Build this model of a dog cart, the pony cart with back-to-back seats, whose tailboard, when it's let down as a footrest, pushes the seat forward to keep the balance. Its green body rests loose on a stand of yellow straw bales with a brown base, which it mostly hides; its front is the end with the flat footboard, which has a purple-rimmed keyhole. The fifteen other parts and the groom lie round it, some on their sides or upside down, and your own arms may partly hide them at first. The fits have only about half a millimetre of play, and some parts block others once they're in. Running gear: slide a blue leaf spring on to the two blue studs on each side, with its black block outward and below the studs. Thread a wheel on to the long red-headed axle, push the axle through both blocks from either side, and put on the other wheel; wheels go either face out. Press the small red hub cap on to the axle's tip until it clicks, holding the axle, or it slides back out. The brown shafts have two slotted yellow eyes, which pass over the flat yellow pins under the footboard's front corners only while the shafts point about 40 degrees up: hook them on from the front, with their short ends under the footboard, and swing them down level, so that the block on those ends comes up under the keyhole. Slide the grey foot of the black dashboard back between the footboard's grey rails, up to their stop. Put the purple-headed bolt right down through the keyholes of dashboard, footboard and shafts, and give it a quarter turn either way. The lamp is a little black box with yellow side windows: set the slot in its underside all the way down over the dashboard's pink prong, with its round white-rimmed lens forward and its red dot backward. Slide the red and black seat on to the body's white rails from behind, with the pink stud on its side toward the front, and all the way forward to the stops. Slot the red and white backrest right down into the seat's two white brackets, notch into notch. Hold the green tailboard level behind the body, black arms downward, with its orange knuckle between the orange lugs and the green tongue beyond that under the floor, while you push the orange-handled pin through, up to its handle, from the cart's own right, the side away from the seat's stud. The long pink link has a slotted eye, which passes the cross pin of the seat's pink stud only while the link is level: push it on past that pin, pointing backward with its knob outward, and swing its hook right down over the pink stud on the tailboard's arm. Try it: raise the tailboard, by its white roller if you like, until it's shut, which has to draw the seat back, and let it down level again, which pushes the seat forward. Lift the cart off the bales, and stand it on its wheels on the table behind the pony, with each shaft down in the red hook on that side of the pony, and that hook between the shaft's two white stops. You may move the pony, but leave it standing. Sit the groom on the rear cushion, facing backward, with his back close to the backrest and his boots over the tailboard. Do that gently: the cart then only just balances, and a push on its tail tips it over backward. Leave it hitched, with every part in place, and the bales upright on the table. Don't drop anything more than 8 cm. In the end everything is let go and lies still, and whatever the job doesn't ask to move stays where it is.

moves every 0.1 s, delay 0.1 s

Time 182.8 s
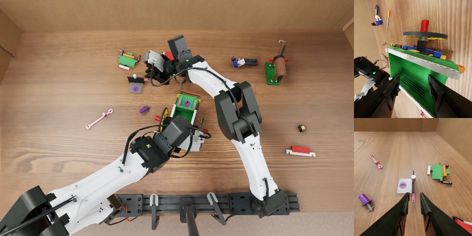C571 R466678357414551508509500600024 L501667302524577558486562423056

R499496499 L495515496496499504500
R500498499 L495515496496499504500
L495515496496499504500
L495515496496499504500
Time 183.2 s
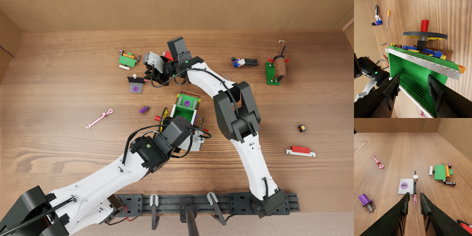C571 R465678356413550506507500600024 L501667302524577558486562423056

L495515496496499504500
R496504501 L495515496496499504500
R491509502 L495515496496499504500
R492509503 L495515496496499504500
R490513503 L495515496496499504500
R491514504499502499500 L495515496496499504500
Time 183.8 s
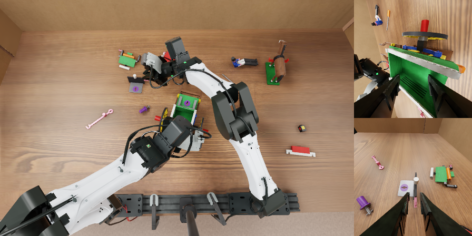C571 R463679356413549506506499600024 L501667302524577558486562423056

R491514505499503499500 L495515496496499504500
R494511505499503499500 L495515496496499504500
R495510505499503498500 L495515496496499504500
R495510507499503498500 L495515496496499504500
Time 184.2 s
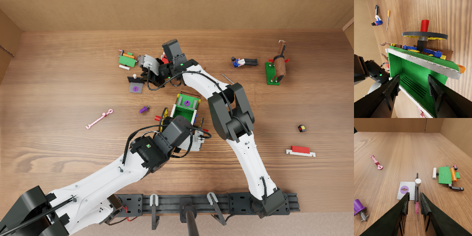C571 R460681356413548505505499600024 L501667302524577558486562423056

R495511507499504498500 L495515496496499504500
R494514505498504498500 L495515496496499503500
R495514504498503498500 L495515496496499504500
R497512505499503498500 L495515496496499504500
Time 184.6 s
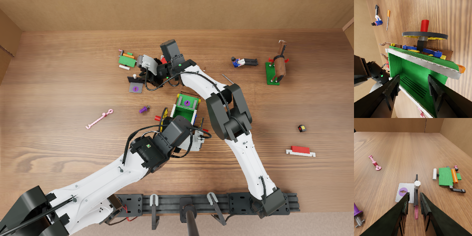C571 R459682356413548505505499600024 L501667302524577558486562423056

R499508506499503498500 L495515496496499504500
R501506506499504498500 L495515496496499504500
R501506506499504498500 L495515496496499504500
R501508505499504498500 L495515496496499504500
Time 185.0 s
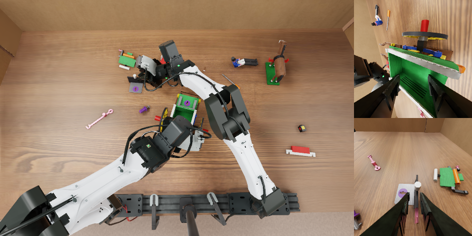C571 R458683357413548505506499600024 L501667302524577558486562423056

R501507504499503498500 L495515496496499504500
R501505503 L495515496496499504500
R500502502 L495515496496499504500
L495515496496499504500
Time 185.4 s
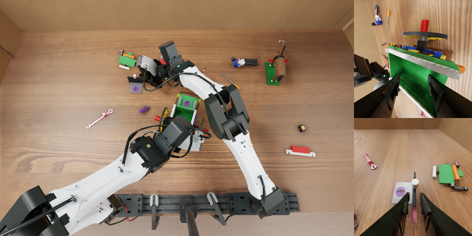C571 R458685358414550507508500600024 L501667302524577558486562423056

L495515496496499504500
L495515496496499504500
L495515496496499504500
L495515496496499504500
